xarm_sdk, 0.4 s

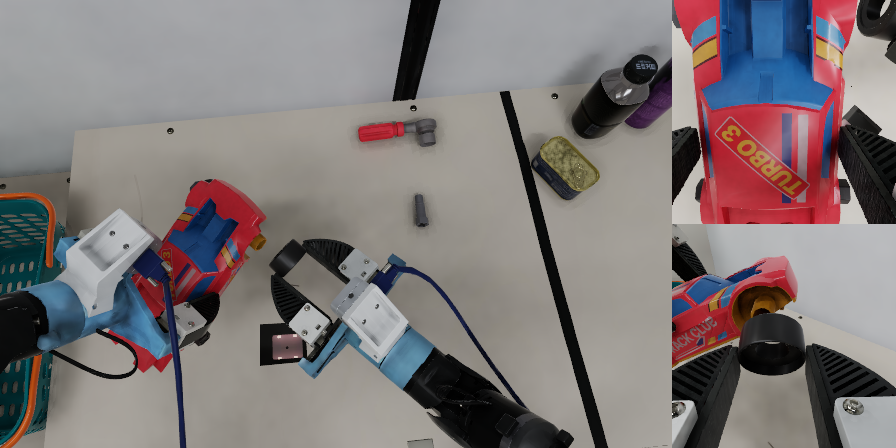R 314 -8 172, 73 67 -17, 68 -74 0, 45. L 321 136 174, 38 -42 -82, -74 -67 0, 94. Camera 169 -44 723, 33 -3 -94, -11 -99 -1
right.set_servo_cartesian([314.4, -7.7, 171.5, 179.4, -80.5, 43.2])
right.set_gripper_position(398)
left.set_servo_cartesian([320.9, 136.1, 173.7, 179.7, -34.6, -47.5])
left.set_gripper_position(836)

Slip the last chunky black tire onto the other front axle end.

right.set_servo_cartesian([314.8, 1.5, 171.3, 181.7, -80.2, 40.4])
right.set_gripper_position(265)
left.set_servo_cartesian([320.9, 136.2, 173.6, 179.7, -34.6, -47.5])
left.set_gripper_position(473)
